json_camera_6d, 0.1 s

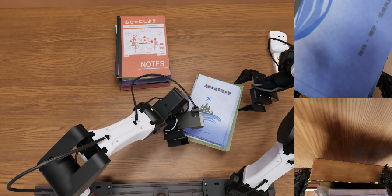R 324 -9 861, -53 29 79, 5 95 -32, 90. L 126 99 848, 56 25 79, 9 93 -36, 90. Camera 897, 0 -32 -95
{"right": {"position": [0.324, -0.009, 0.861], "rotation": [0.846, 0.125, 0.519, 0.053, 0.948, -0.315], "gripper": 0.090}, "left": {"position": [0.126, 0.099, 0.848], "rotation": [0.825, -0.276, -0.494, 0.093, 0.927, -0.363], "gripper": 0.090}}

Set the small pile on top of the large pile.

{"right": {"position": [0.283, -0.037, 0.816], "rotation": [0.768, 0.199, 0.609, -0.024, 0.959, -0.283], "gripper": 0.090}, "left": {"position": [0.133, 0.064, 0.791], "rotation": [0.786, -0.223, -0.577, 0.019, 0.941, -0.338], "gripper": 0.089}}
